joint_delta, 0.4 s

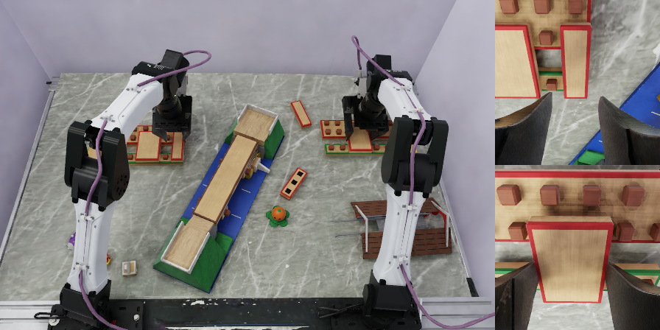R joints -5 134 112 -55 -1 -5, 483 -347 41, 26 0 -97, -1 -100 0, 64. L joints -19 130 115 -63 -3 -17, 451 161 82, 26 -2 -97, -1 -100 2, 46. Camera -189 9 974, 52 -4 -85, -2 -100 3

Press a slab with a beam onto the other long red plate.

R499496500491499497459 L500500500500500500501
